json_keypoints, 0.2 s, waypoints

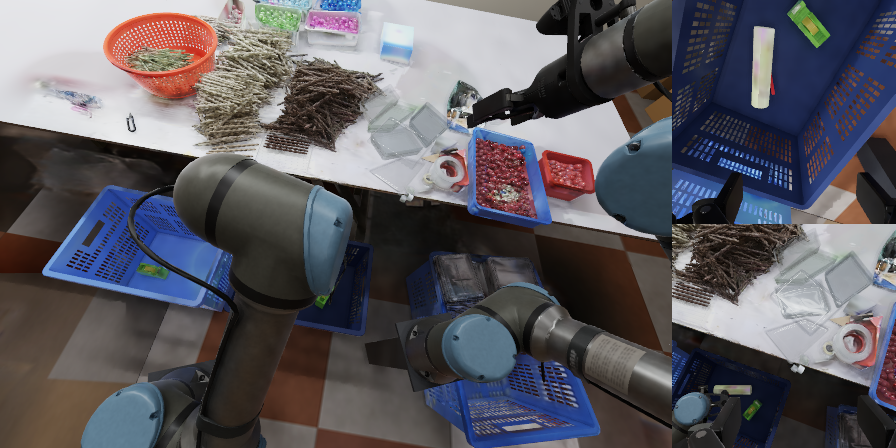R 366 -365 421, 47 2 -88, 0 -100 -2, 88. L 351 -8 -201, -2 31 -95, -99 -10 -1, 87. Camera 50 13 739, 42 -16 -89, -19 -98 9
{"right": {"points": [309.5, -367.5, 526.4, 366.1, -311.3, 421.8, 366.5, -418.9, 419.6]}, "left": {"points": [353.6, -45.4, -87.2, 298.0, -13.9, -202.0, 404.7, -2.9, -200.6]}}

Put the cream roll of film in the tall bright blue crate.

{"left": {"points": [307.6, -59.3, -129.7, 255.7, -15.3, -242.1, 362.9, -16.4, -240.9]}}
